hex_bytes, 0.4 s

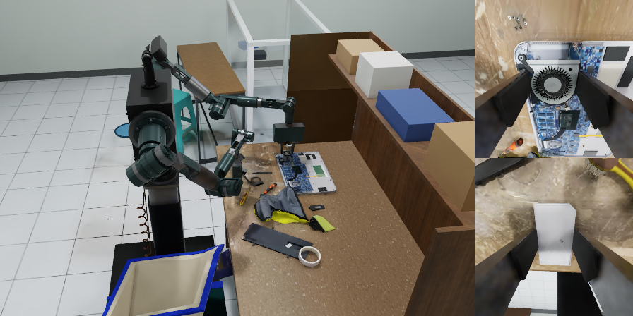R -11 1273 1642, -1 100 1, 14 1 -99, 39. L 257 1240 1873, -1 100 -1, 100 1 10, 49. Camera 1294, 0 56 83, 100 0 0

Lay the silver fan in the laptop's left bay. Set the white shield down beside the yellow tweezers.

80580A8347F981280497980A80A8607FB8157FB740
